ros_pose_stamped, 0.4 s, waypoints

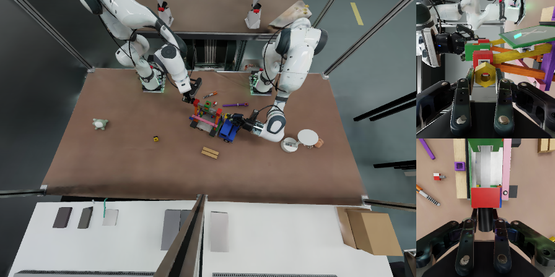R 352 -94 283, 4 18 -98, 91 -42 -4, 24. L 464 150 274, -41 -91 -1, 1 1 -100, 30. Camera 877 25 1053, -31 0 -95, -2 100 0
right_pose: {position: {x: 0.3520, y: -0.0939, z: 0.2826}, orientation: {x: -0.838, y: -0.537, z: -0.068, w: 0.066}}
right_gripper: {position: 0.0242}
left_pose: {position: {x: 0.4644, y: 0.1503, z: 0.2739}, orientation: {x: -0.150, y: -0.695, z: 0.688, w: 0.147}}
left_gripper: {position: 0.0296}

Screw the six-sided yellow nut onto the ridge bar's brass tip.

right_pose: {position: {x: 0.3521, y: -0.0941, z: 0.2828}, orientation: {x: -0.839, y: -0.536, z: -0.068, w: 0.066}}
right_gripper: {position: 0.0000}
left_pose: {position: {x: 0.4618, y: 0.1449, z: 0.2748}, orientation: {x: -0.153, y: -0.692, z: 0.690, w: 0.149}}
left_gripper: {position: 0.0000}
